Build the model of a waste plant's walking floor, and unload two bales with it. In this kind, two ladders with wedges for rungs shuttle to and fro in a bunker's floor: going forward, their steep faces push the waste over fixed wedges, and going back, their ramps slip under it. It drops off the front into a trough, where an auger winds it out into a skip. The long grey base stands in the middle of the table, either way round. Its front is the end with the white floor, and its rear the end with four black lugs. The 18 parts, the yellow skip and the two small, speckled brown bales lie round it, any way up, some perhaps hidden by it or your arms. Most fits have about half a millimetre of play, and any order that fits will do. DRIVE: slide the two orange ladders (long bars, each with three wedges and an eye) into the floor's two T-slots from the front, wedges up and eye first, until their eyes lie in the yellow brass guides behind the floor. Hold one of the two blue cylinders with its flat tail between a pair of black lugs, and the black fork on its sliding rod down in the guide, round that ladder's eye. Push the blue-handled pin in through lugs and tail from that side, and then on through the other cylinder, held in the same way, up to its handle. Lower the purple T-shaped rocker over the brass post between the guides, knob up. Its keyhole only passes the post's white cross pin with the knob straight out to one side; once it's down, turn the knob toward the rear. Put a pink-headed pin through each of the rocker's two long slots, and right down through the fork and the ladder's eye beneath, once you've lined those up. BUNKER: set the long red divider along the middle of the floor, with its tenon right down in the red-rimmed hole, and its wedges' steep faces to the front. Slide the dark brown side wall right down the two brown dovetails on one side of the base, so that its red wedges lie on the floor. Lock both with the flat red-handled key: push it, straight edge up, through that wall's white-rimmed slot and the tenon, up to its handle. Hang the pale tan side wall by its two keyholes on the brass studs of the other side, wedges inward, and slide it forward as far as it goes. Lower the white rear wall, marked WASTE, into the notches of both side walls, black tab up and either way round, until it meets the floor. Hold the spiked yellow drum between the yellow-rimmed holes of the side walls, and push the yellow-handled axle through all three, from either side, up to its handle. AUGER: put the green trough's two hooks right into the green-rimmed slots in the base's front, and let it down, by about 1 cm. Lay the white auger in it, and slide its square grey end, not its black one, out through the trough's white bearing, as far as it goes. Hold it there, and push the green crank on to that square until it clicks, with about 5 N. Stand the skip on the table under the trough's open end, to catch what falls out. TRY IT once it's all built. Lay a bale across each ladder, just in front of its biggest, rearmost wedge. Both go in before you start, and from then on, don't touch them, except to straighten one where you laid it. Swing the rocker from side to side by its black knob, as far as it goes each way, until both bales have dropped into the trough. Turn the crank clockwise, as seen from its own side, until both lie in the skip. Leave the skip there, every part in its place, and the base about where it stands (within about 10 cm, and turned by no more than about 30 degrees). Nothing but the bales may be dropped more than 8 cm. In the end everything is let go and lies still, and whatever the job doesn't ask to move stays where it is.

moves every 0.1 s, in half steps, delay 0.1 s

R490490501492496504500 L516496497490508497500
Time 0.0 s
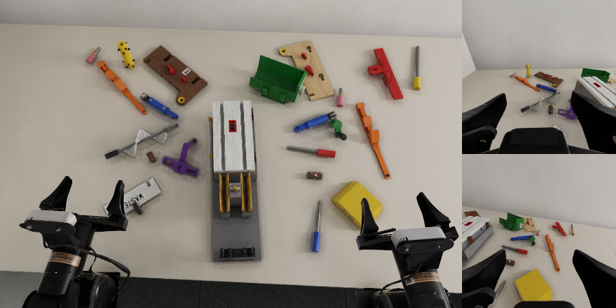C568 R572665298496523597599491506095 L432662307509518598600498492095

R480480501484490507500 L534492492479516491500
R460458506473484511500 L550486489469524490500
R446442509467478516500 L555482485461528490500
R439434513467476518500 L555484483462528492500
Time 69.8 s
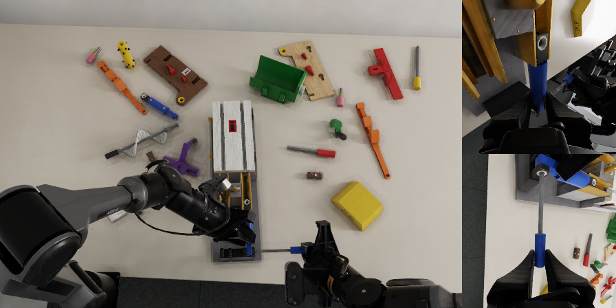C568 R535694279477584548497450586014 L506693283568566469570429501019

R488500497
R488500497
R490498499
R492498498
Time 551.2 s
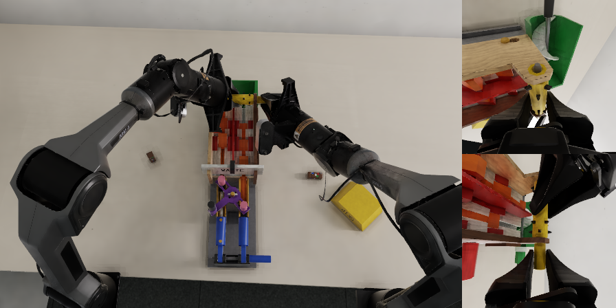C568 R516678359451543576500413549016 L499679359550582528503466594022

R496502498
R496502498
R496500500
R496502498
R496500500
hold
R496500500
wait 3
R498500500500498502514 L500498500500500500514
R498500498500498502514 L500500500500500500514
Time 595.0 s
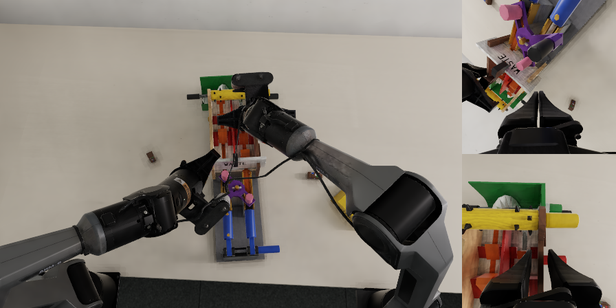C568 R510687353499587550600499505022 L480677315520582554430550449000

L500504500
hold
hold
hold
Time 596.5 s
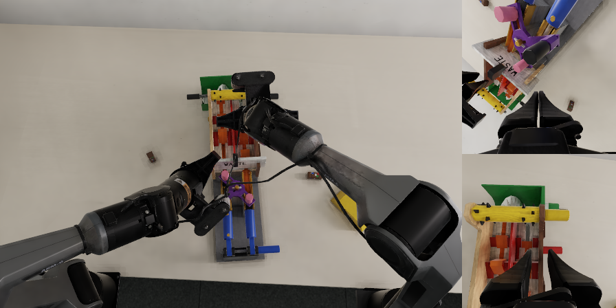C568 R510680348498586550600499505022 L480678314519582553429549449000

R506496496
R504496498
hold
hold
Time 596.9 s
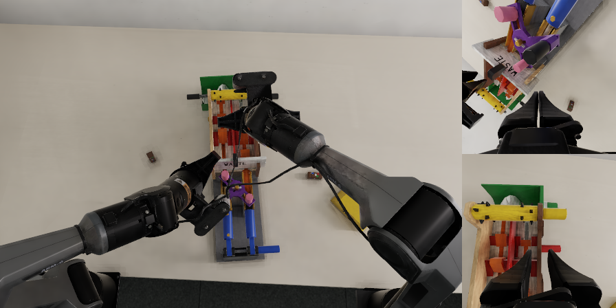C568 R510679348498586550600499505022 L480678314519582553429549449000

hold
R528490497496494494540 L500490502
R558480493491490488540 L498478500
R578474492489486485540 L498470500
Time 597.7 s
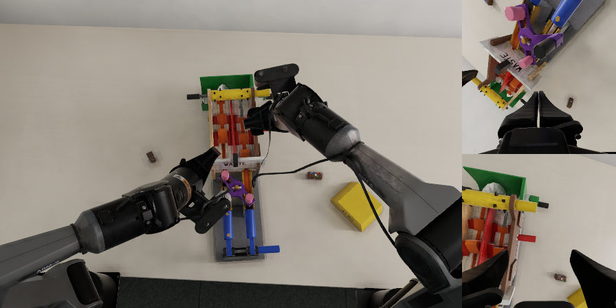C568 R525673344501591542598491517087 L480674314518583552431548446000

R572496458477468491500 L486476499487468483500
R550500469484476495500 L488482499489474485500
R548512465482476495500 L490486497489472485500
R552522459480474497500 L490486497487468483500
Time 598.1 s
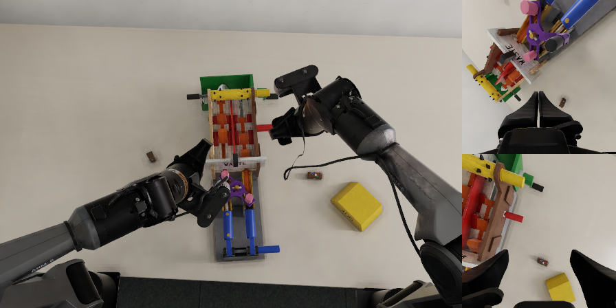C568 R535672338499595531594490534087 L478671314516585549442549435000

R544522466482478497500 L492486496489474485500
R544528464482480495500 L492488496489474485500
R548534461480480493500 L492490494489474483500
R552538459480482493500 L494490494489472483500
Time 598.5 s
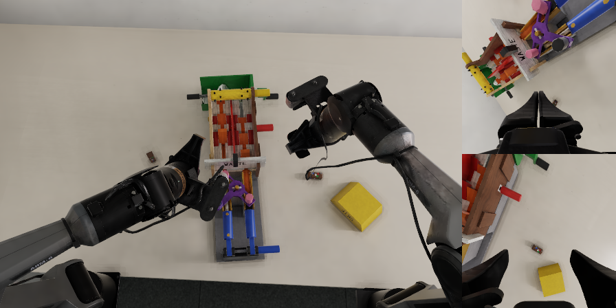C568 R543675332498598521588492546087 L477671314515588546455547424000

R556542455477482491500 L494488494489472483500
R558542453477484489500 L496488496489472483500
R561544451477486489500 L494488496487472483500
R563544447475488487500 L496490494487470483500
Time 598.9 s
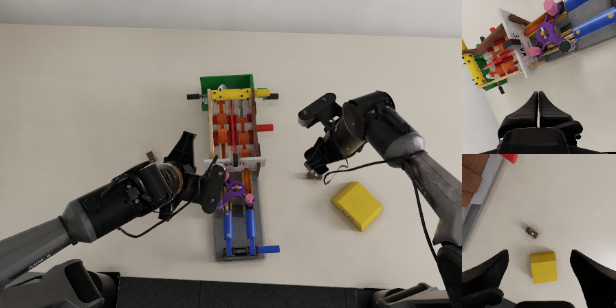C568 R551682324501600509582494556087 L476671313515589542471545415000

R563542445475490485500 L496490494487470485500
R565542444475490485500 L496492494487470485500
R548528463483494489500 L498492496493480488500
R546528463481494489500 L498494494491478486500
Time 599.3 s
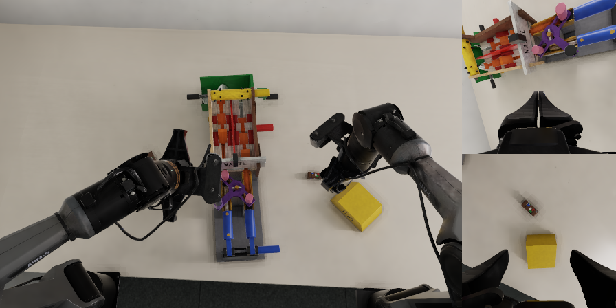C568 R560688315507600496579497562087 L475670312515591538488540409000

R550532457479494487500 L500494494489474485500
R552536453477494485500 L498492494487474485500
R546546458479496487500 L500492494485468483500
R536554464483498491500 L500492492483464481500
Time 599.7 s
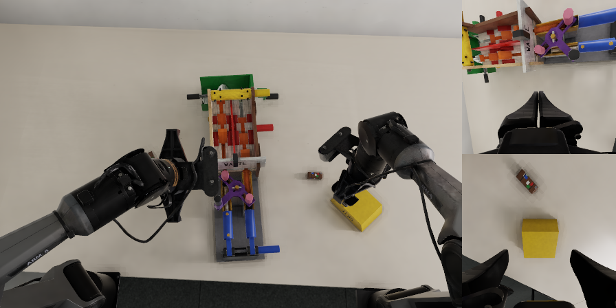C568 R567692309513598487576498565087 L475670312516592535502535406000

R525542479490500495500 L500494492481460481500
R514526493 L502494492481458479500
R508514504 L502494492481458479500
R506510504 L504496492479456479500
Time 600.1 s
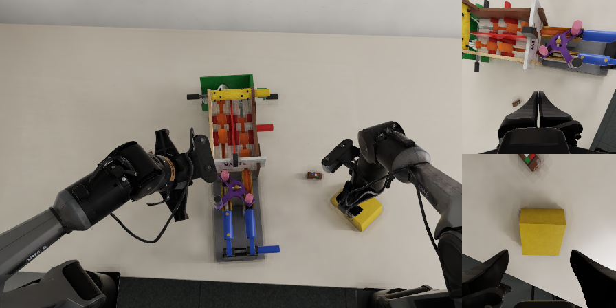C568 R570697305516597482576500565087 L475670311518594529525524406000

R506510502 L504496492479456481500
R506510502 L506496492479458481500
R506508502 L506496492477458481500
R504504502 L508496494477458481500
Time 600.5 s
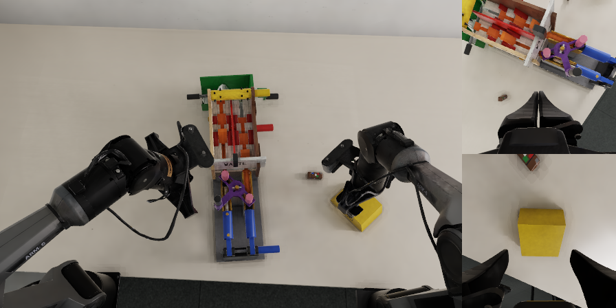C568 R571698305516597481576500565087 L475670310521595523549511413000

L508494494477458481500
L508494494477458481500
L510494493477458481500
L510494495477458481500
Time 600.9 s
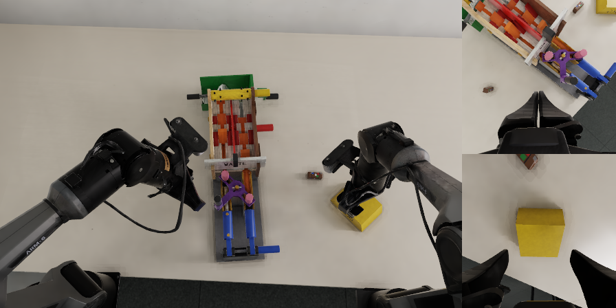C568 R571698305516597481576500565087 L476669309525595517568495427000

L512494495477458481500
L512494495477458481500
L512492497475458481500
L512492497475458481500
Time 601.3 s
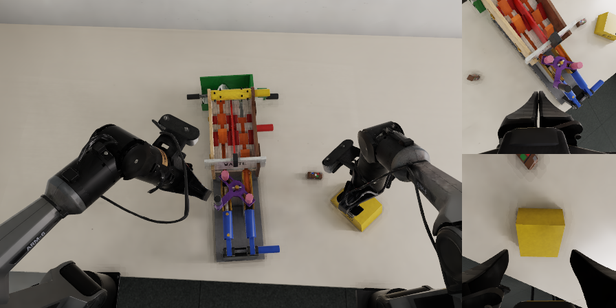C568 R571698305516597481576500565087 L477669308531594512582480446000

L512490499475458483500
L514490499475460483500
L514488499475460483500
L514488501475460481500
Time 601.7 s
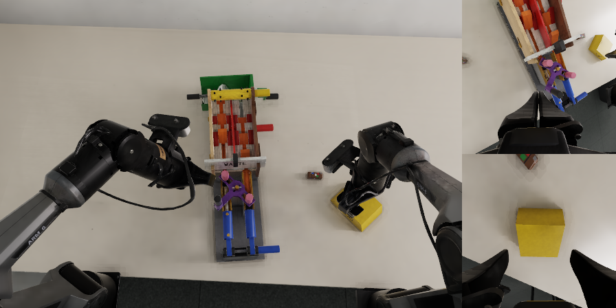C568 R571698305516597481576500565087 L479668308536593507590467470000

L514488501475460481500
L514488503473460481500
L514486503473460481500
L514486505473460481500
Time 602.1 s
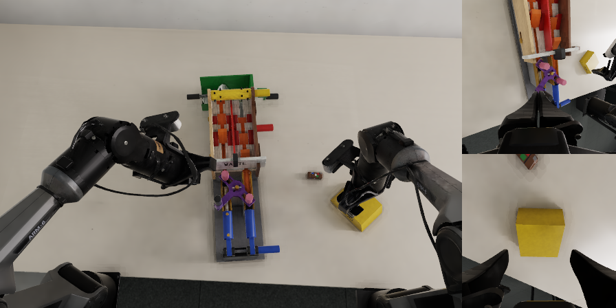C568 R571698305516597481576500565087 L480667309544590504590457496000

L514484505473462481500
L514484507473462481500
L514482507473462481500
L515482509471462482500
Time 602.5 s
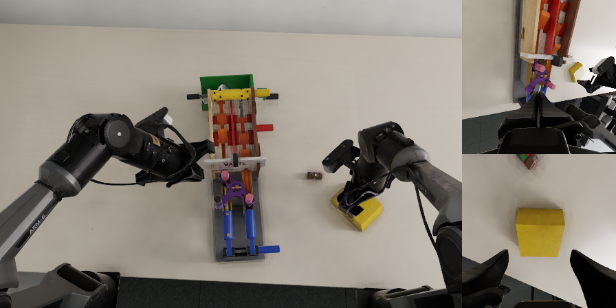C568 R571698305516597481576500565087 L482665310551586502584450522000

L515480509471462482500
L515480511471462482500
L515480511471464482500
L513478513471464482500
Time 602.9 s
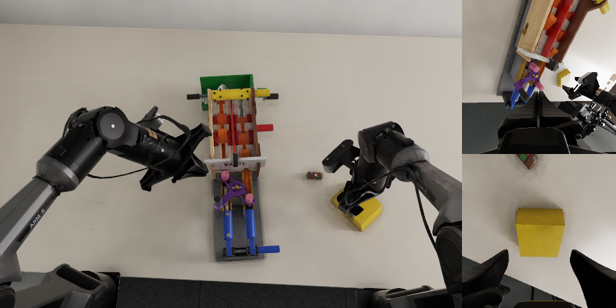C568 R571698305516597481576500565087 L484663312558581501571448547000

L513478513471464480500
L513478515471464480500
L511476517471464480500
L511476517469464480500
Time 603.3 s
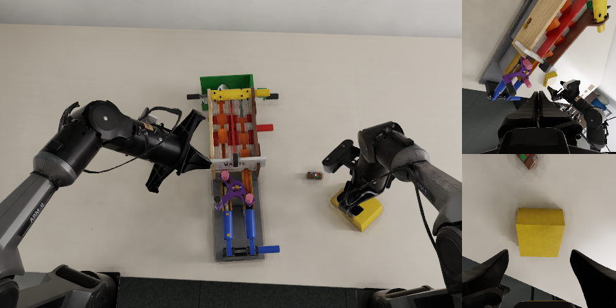C568 R571698305516597481576500565087 L486660315566575502554451568000

L509476520469466480500
L509474520469466478500
L507474522471468478500
L507472522471468478500
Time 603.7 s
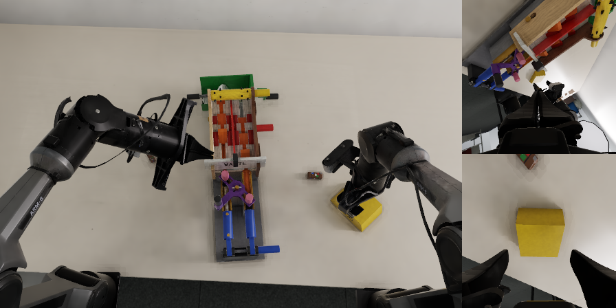C568 R571698305516597481576500565087 L487657318573569504534460585000

L507472522469468478500
L505470524469468476500
L503468526469468476500
L503466526469468474500
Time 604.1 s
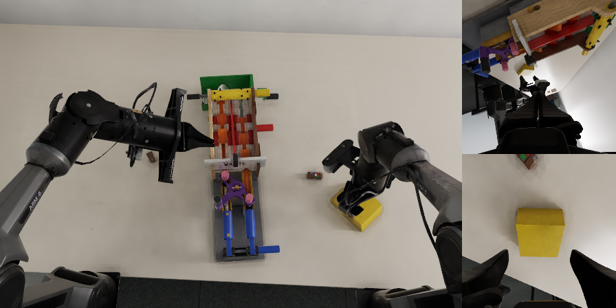C568 R571698305516597481576500565087 L487654322579561507513472595000

L501468526471472476500
L501470524475476477500
L501474520479480481500
L501476514483484483500
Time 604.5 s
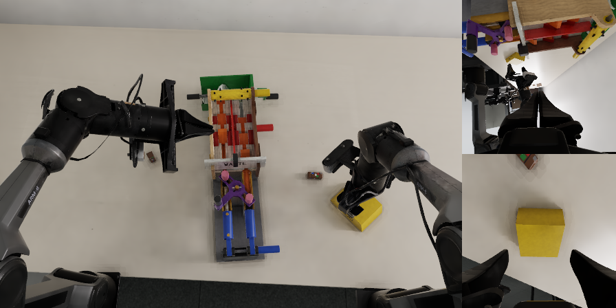C568 R571698305516597481576500565087 L487650327584553512494487599000

L501478512485486485500
L499480512485488485500
L499482512485488485500
L499482510487490487500
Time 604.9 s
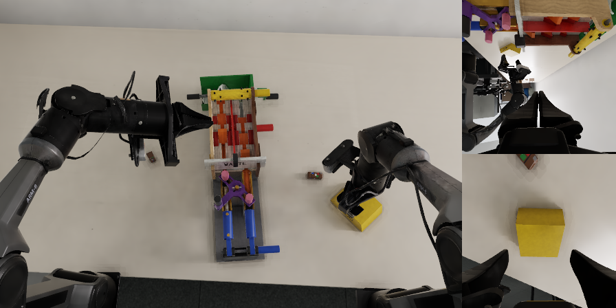C568 R571698305516597481576500565087 L487648329586548515485496599000

L500484506491494490500
L502488502496498494500
L502492500
L502492498
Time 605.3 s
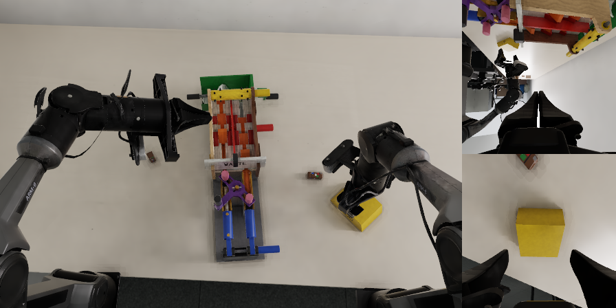C568 R571698305516597481576500565087 L486647330587546517481501598000

L502492498
L502492498
L502494498
L502496500
hold
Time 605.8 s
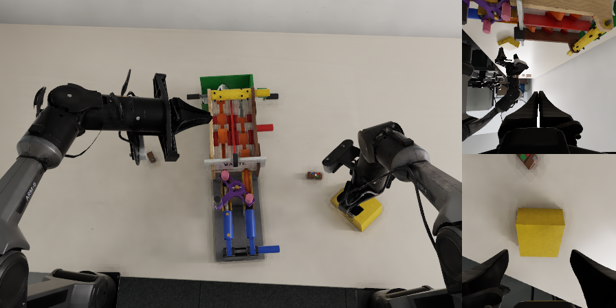C568 R571698305516597481576500565087 L487646330588545516481501598000

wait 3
R502518496
R506534494498502498500
R506532494
R505532490
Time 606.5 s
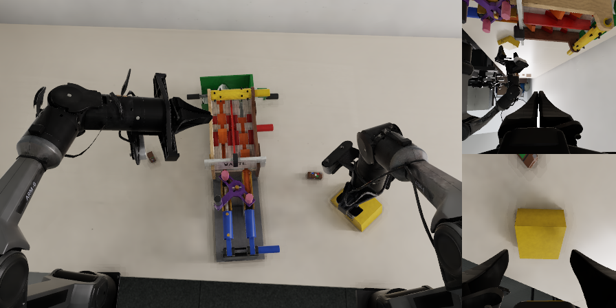C568 R571701305517597481576500565087 L487646330588545516481501598000

R505530488
R505524488496500500500
R505524490
R505522490
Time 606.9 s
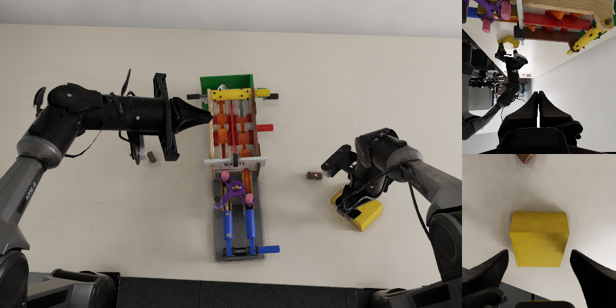C568 R572704304517597480576500565087 L487646330588545516481501598000

R505522488
R505522488
R505522488
R505522490
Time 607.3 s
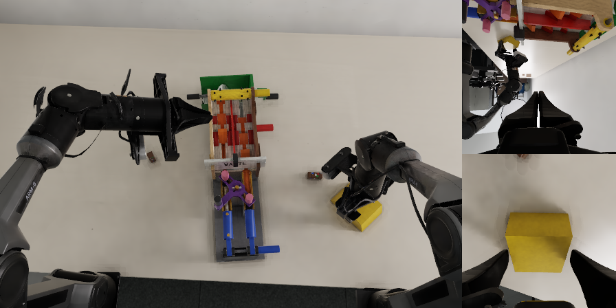C568 R572707304516597480576500564087 L487646330588545516481501598000

R503518490
R503512490
R501508490
R502506492
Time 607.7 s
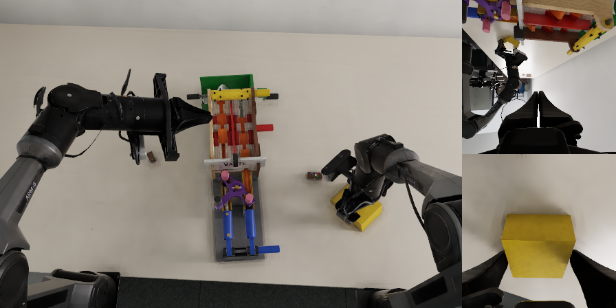C568 R573709304516597480576500565087 L487646330588545516481501598000

R502504492
R501504490
R502504492
R500502496
hold
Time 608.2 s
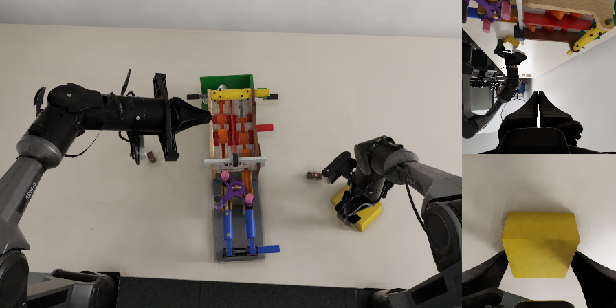C568 R573710302517596479576501565087 L487646330588545516481501598000

R500500500500500500471
R500500500500500500471
R500500500500500500483
R500500500500500500487
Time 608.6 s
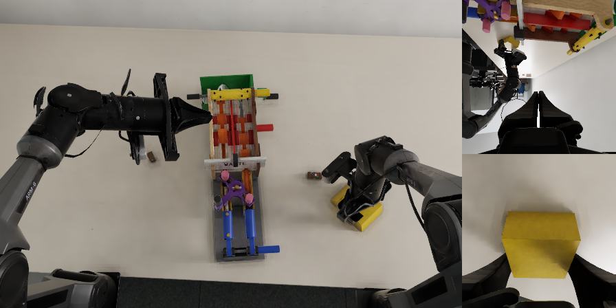C568 R573710302517596479576501565072 L487646330588545516481501598000

R500500500500500500487
R500500500500500500487
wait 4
R500484500 L500500500500500500517
R500468500 L502500500500500500517
R500454500 L502500500500500500512
R500444504502500500490
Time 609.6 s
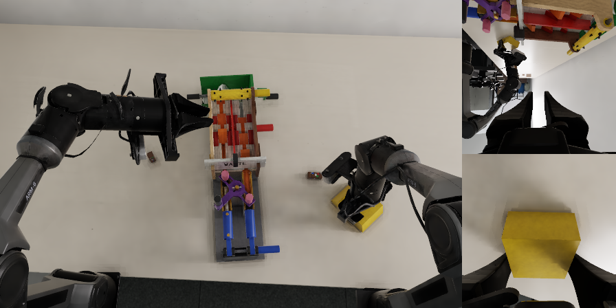C568 R573708302517596479576501565072 L487646330588545516481501598016

R500446532514490499490
R501450558526482499490
R502458580534474498490
R501462594540468496490
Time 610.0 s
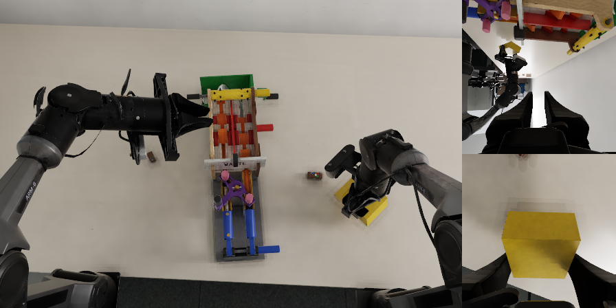C568 R574702305519597485573497568072 L487646330588545516481501598016

R493464600544464496490
R488462605546464498490
R481458603546462498490
R477454603544462498490
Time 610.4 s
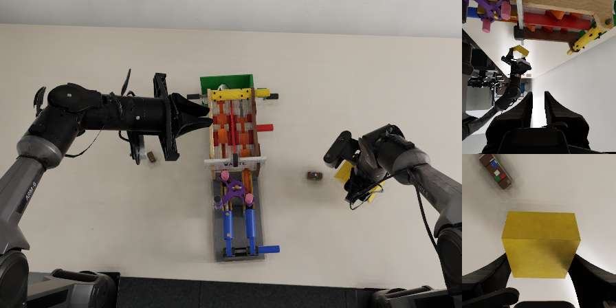C568 R575699319522597507560481577072 L487646330588544516481501598016

R471450600544462498490
R467446600544462498490
R461442596544460500490
R457438594544460500490
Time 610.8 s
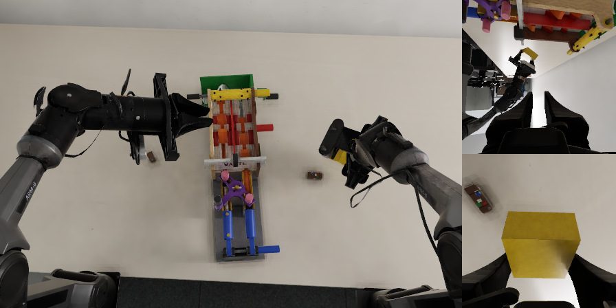C568 R572696332520593529544465582072 L487646330588544516481501598016

R451434589544460500490
R444430585544460500490
R438426579542458500490
R434424576542458502490
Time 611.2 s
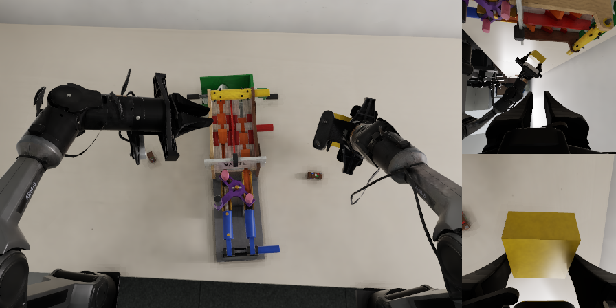C568 R566690344513586549526449582072 L487646330588545516481501598016

R430422570542458502490
R427418564542458502490
R423416556540456502490
R421414550540456504490
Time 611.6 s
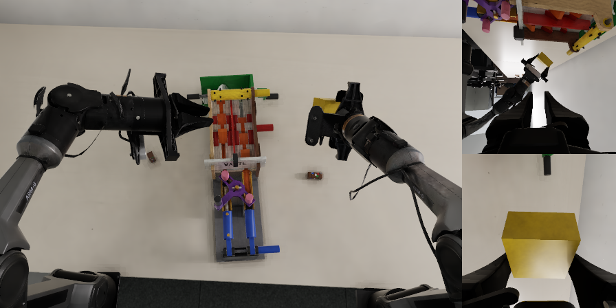C568 R557684353500576565508436576072 L487646330588545516481501598016

R416412545540456504490
R414410539540456504490
R411410529540456504490
R409410523538456504490
